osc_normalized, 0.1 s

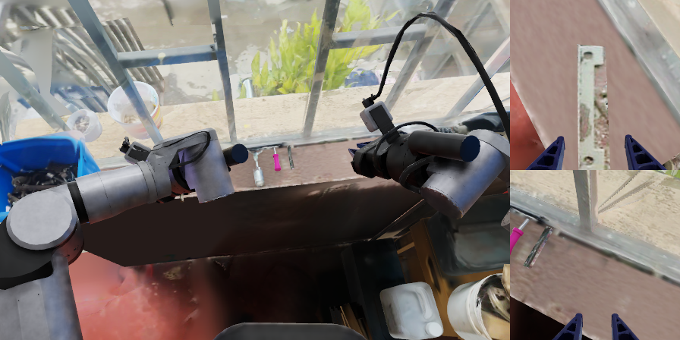R 499 -204 146, 56 36 -75, 53 -85 0, 21. L 467 242 41, 23 57 -79, 93 -38 0, 42. Camera 151 0 850, 39 2 -92, 0 -100 -2

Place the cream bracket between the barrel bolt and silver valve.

[0.000, 0.000, 0.000, 0.000, 0.000, 0.000, 0.58, -0.002, 0.007, -0.027, -0.005, 0.005, -0.001, 0.19]
